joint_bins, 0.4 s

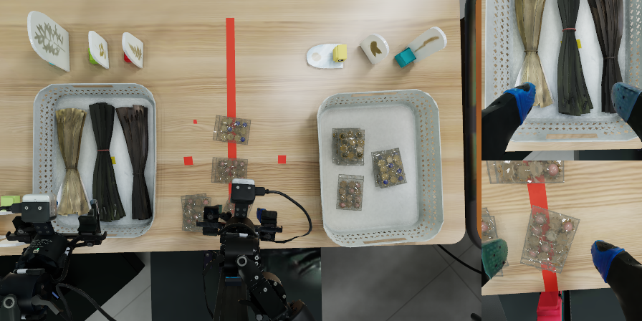R joints -8 -4 -35 95 -7 -39 -74, 192 -20 58, 24 -1 -97, -10 -100 -1, 74. L joints 37 -41 -24 114 -46 -2 50, 226 295 153, 57 -2 -82, -2 -100 1, 70. Camera 302 -13 855, 0 -1 -100, -3 -100 1

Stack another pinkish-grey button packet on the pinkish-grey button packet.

127 125 128 125 127 128 130 204 128 128 128 128 128 128 128 187
